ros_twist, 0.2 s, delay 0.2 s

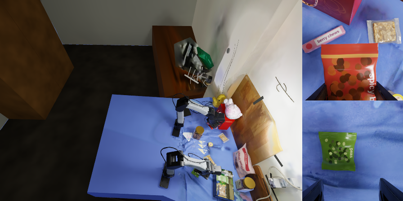R 255 -151 95, 5 14 -99, 95 -31 0, 61. L 316 280 156, 37 23 -90, 66 -75 8, 49. Camera -34 -550 1382, -19 59 -78, 95 30 0

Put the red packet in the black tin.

right_twist: {linear: {x: 0.010, y: 0.008, z: -0.060}, angular: {x: 0.02, y: -0.02, z: -0.01}}
right_gripper: {position: 0.061}
left_twist: {linear: {x: 0.059, y: -0.131, z: 0.016}, angular: {x: 0.06, y: -0.01, z: -0.61}}
left_gripper: {position: 0.047}
